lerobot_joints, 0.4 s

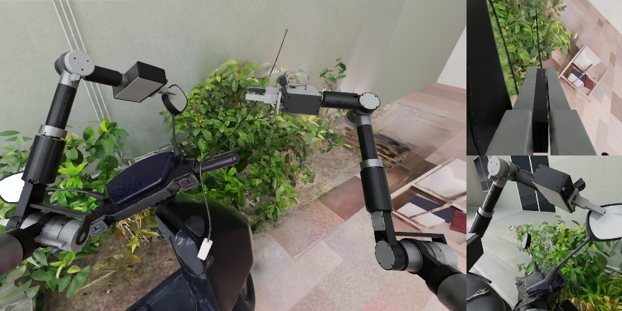R joints 156 -92 -86 -57 83 84 -48, 716 -51 1308, 16 99 3, 98 -15 -14, 81. L joints -149 -91 103 -79 -38 76 -19, 873 203 1255, 66 -62 -44, -36 -77 53, 0. Torso joints 553. Base. Camera 140 1 1518, 81 0 -58, 0 -100 0
{"right_j1.pos": 156.4, "right_j2.pos": -91.7, "right_j3.pos": -85.9, "right_j4.pos": -57.1, "right_j5.pos": 82.8, "right_j6.pos": 83.9, "right_j7.pos": -48.5, "right_grip.pos": 99, "left_j1.pos": -149.0, "left_j2.pos": -91.2, "left_j3.pos": 103.0, "left_j4.pos": -79.4, "left_j5.pos": -37.7, "left_j6.pos": 75.9, "left_j7.pos": -19.4, "left_grip.pos": 0, "t1.pos": 552.8, "forward.pos": 0.0, "left.pos": 0.0, "turn_left.pos": 0.0}

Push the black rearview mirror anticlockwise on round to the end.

{"right_j1.pos": 156.3, "right_j2.pos": -91.6, "right_j3.pos": -85.8, "right_j4.pos": -57.3, "right_j5.pos": 82.9, "right_j6.pos": 84.1, "right_j7.pos": -48.5, "right_grip.pos": 100, "left_j1.pos": -149.7, "left_j2.pos": -90.0, "left_j3.pos": 102.5, "left_j4.pos": -77.3, "left_j5.pos": -38.3, "left_j6.pos": 77.0, "left_j7.pos": -19.2, "left_grip.pos": 0, "t1.pos": 552.8, "forward.pos": 0.0, "left.pos": 0.0, "turn_left.pos": 0.0}
